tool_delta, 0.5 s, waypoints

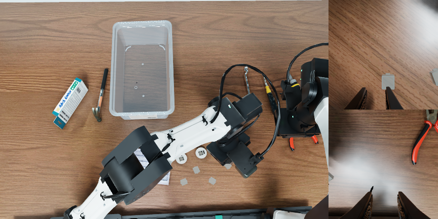R 296 784 220, -1 100 -1, 100 1 3, 26. L 167 875 165, 28 91 -32, -79 3 -62, 19. Camera 926, -3 94 34, 100 3 0

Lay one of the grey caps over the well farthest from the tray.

R500500500500500500499 L489510519495502498501
